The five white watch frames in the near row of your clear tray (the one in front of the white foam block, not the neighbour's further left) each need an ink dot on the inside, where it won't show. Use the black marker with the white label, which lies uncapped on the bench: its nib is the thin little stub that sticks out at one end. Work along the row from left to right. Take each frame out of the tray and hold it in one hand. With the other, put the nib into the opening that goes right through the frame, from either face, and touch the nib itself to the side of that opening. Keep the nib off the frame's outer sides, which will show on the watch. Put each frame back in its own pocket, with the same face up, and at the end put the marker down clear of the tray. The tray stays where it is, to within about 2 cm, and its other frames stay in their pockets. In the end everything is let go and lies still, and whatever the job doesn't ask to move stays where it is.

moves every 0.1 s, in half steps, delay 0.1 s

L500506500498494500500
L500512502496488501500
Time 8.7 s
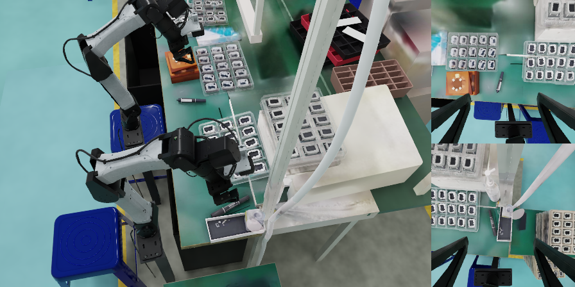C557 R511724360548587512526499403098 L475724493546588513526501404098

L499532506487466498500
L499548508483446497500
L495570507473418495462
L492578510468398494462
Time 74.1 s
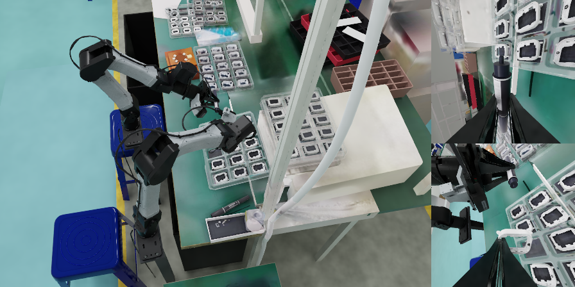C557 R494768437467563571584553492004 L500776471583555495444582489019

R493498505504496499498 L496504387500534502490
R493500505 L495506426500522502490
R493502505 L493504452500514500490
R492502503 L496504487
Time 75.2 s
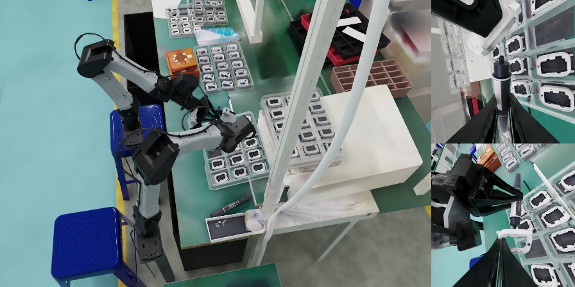C557 R493769438467563571585553493004 L500776456581555481443582498019

R494498503 L498504500
R494498503 L498504500
R494498503 L498506500
R494498503 L498504500
R494496503 L498504500
R494496503 L498504500
R496496503 L498504500
R496496503 L498504500
R496496503 L498504500
R496496503 L498504500
R496496503
R496496503
R496498501
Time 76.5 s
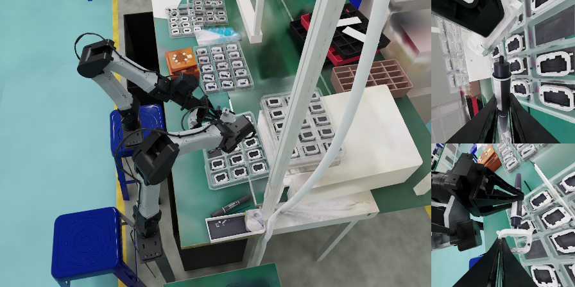C557 R493769438467562571585552493004 L500776457581556482443582498019

hold
hold
hold
hold
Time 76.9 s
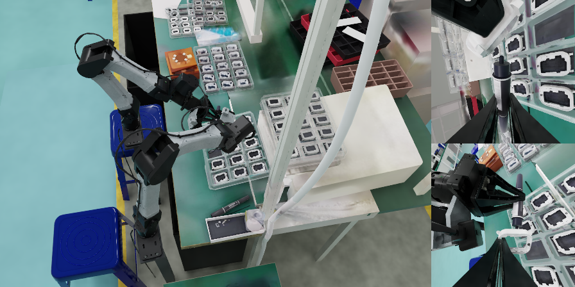C557 R493769438466562571585553494004 L500776456581556482443582498019

hold
L499502494502504500490
L498502488502506500490
L497502482502508500490
L496502480504508499490
L496502476504510499490
L496502478504510499490
L496502478502510500490
L496502476502510500490
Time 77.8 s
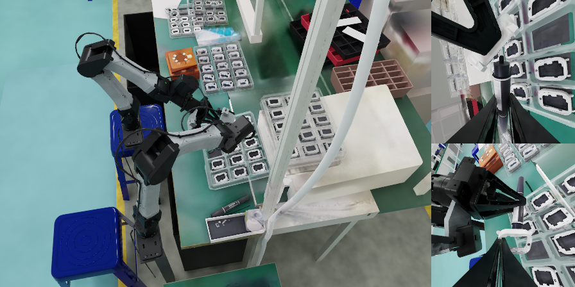C557 R493769438466562571585553494004 L500776454580556480443582500019

L495502474502510500490
L495502474502510500490
L496500476502510498490
L494500477502510498490
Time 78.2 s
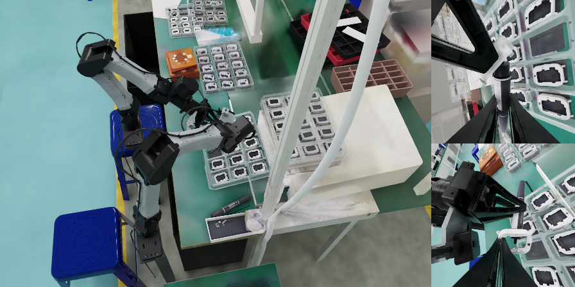C557 R493769438466562571585553494004 L500776451580556477443582502019

L494502479502510500490
L494500479502510500490
L494500481502508498490
R500496502 L495500483502508498490
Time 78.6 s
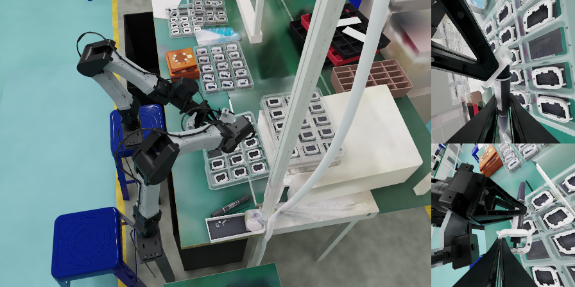C557 R492769438466562571584553494004 L499776450579556476443582503019

R502496502 L495500483502508500490
R502496502 L495500483502510498490
R500496502 L495500483500510498490
R502496502 L495500483500510498490
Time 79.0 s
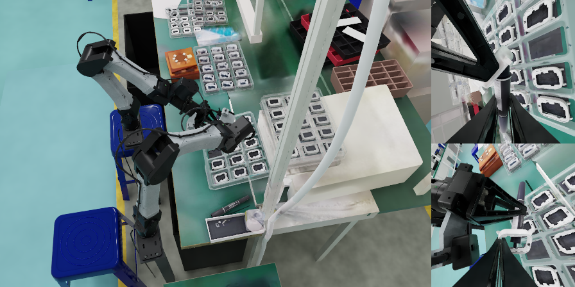C557 R492769438466562571584553494004 L499776450579556477443582503019

R500496502 L495500483500510500490
R500496502 L495500483500510498490
R500496502 L495500483500510498490
R500496502 L495500483500510498490
R500496502 L495500483500510498490
R500496502 L495500483500510500490
R500496502 L495500483500510500490
R502496502 L495500483500510498490
R502496502 L495500483500510498490
R502496502 L495500483500510500490
R502496502 L495500483500510498490
R502496502 L495500483500510498490
R502496502 L495500483500510498490
R502496502 L495500483500510498490
R502496502 L495500483500510498490
R502496502 L495500483500510500490
R502496502 L495500483500510500490
R502496502 L495500485500508498490
R502496502 L495500485500508498490
R502496502 L497502492500506500490
R502496502 L496502501500504500490
R500496502 L500502535500492500490
R502496502 L503502564500482500490
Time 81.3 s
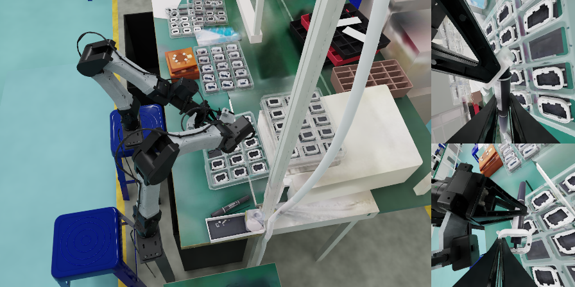C557 R492769438466562571585553494004 L500776450580556477443582503019

R500500500498498500497 L503502609500468500490
R498506498 L500502636500458500490
R495518497491498496497 L488502648500454500490
R491534496484496491497 L478502648498452500490
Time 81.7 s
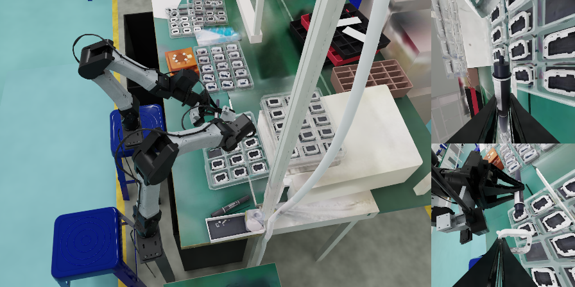C557 R493767439466561572585552496004 L501776471583556496444582489019

R481562485465488476497 L476502616498462500490
R477584476449482465497 L478502583498472500490
R483598462434472447497 L485502543498486500490
R496604454427466432497 L490502522498492500490
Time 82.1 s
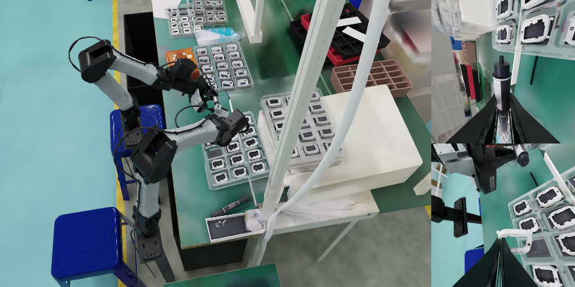C557 R487774438468576556591541497004 L498776487582556511447582480019

R514596445425460422497 L494502509
R525582439424458418497 L495502507
R540564442434464427497 L495502507
R546550449444470435497 L495502507
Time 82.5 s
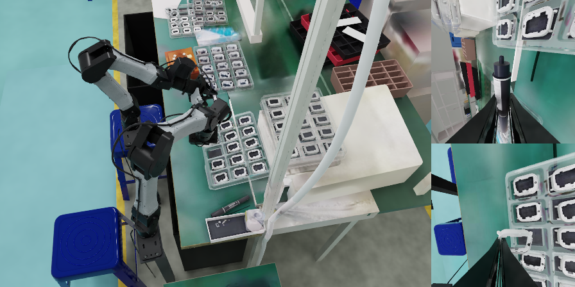C557 R485784434490597523599507512004 L498776487582556511447582479019

R555546468460482448497 L495502505
R559546487474490458497 L495502505
R549542491483496471497 L494502503
R532536484482498481497 L496502503
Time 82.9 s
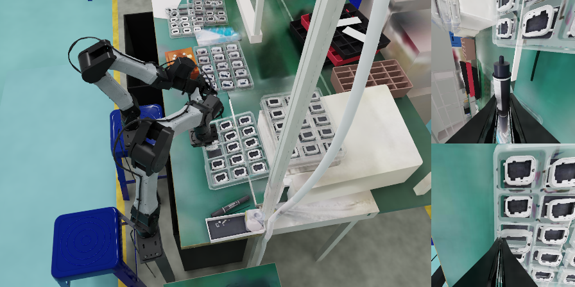C557 R492789434509599513597489520004 L498776488582556511447582479019

R519526480484500489497 L496502503
R513522481486500492497 L496502503
R509518484489500494497 L496502503
R509516484489500494497 L496502503
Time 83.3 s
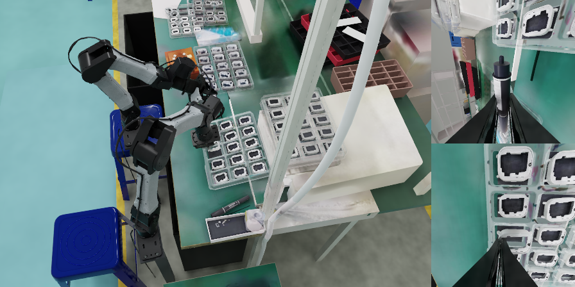C557 R493790433511599511597487521004 L498776488582556511447582479019

R509516484489500494497 L496502503
R509516484489500494497
R507518484489500494497
R507518484489502494497
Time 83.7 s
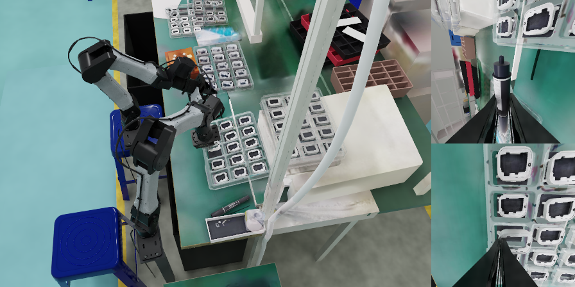C557 R493790433512599511597486521004 L497776488582556512447582478019

R507518484489502494497
R507518484489502496497
R507518484489502496497
R507518484489502496497
R507516484491502496497
R507516482491502496497
R507516482489502496497
R507516482489502496497
R507516482491502496497
R507516482491502496497
R507516482489502496497
R507516482489502496497
R507516482491502496497
R507516482491502496497
R507516482489502496497
R507516482489502496497
R507516482491502496497
R511522480487502494497
R512526477484502493497
R514528475484502491497
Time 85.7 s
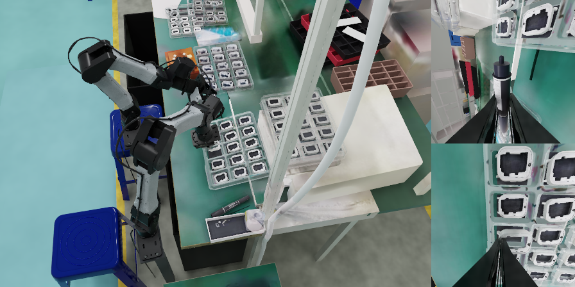C557 R493790433512599510597486521004 L497777488582556511447582478019

R512532476482502493497
R510534476483502495497
R508534476483502495497
R508532478485502497497
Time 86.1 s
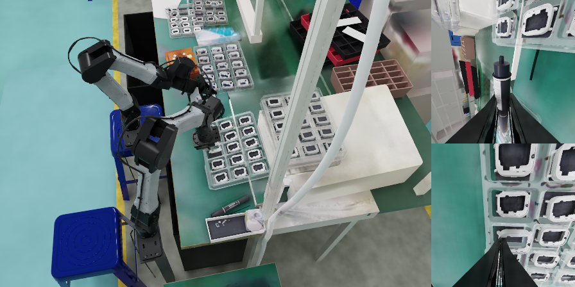C557 R494793432512599507597486521004 L497777488582556511447582478019

R507532482487502496497
R507532482487502496497
R507532484487502496497
R507534484487502496497
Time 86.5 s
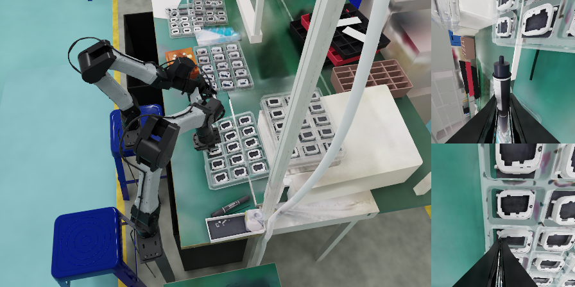C557 R494795432512599505597487521004 L497777488582556511447582478019

R507532484489500496497
R507530482487500496497
R504530479487500498497
R504534479486500499497
